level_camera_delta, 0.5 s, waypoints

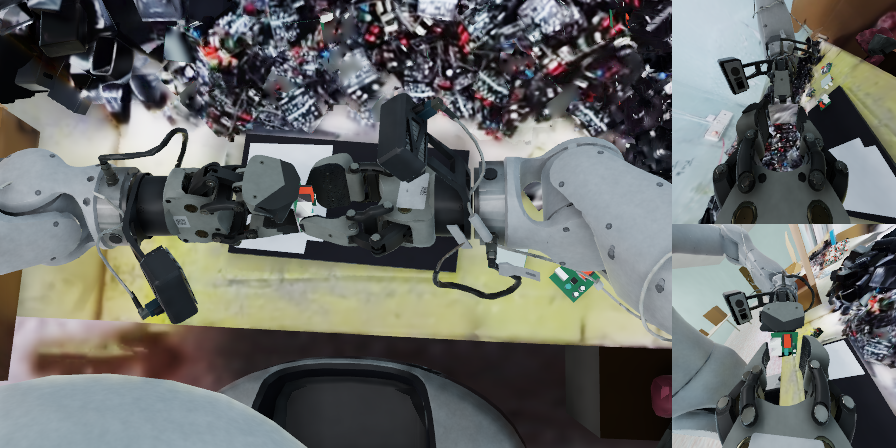R -149 784 130, -100 -1 2, 1 51 86, 43. L -168 784 128, 100 0 -3, -1 87 -50, 35. Camera 942, -16 98 14, 99 16 0

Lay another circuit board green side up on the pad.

R501500500500500500481 L497500501500500501523
